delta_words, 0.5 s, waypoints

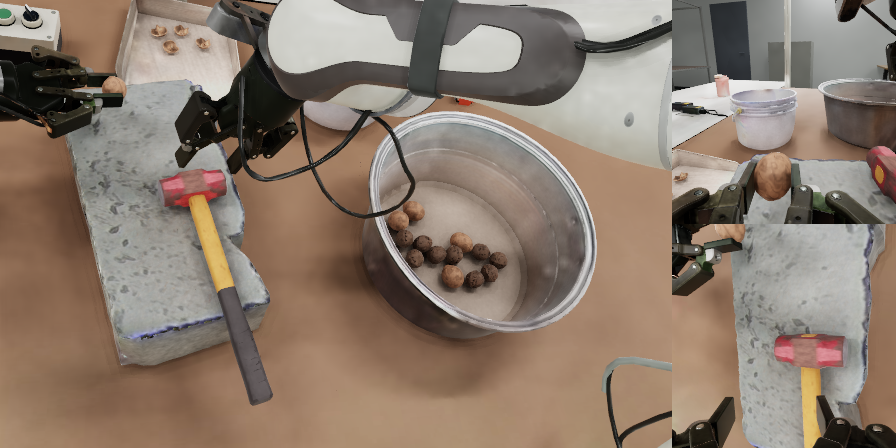R 3 632 461, -41 90 -16, 83 44 34, 70. L -138 681 591, 91 15 38, 38 1 -93, 31. Camera 847, 22 83 52, 97 -25 0

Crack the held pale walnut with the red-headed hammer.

R right 9 down 9 near 1 tipaway 9 cw 1 tipright 24 close 1 L left 7 down 14 away 11 tipnear 1 cw 1 tipleft 1 close 31
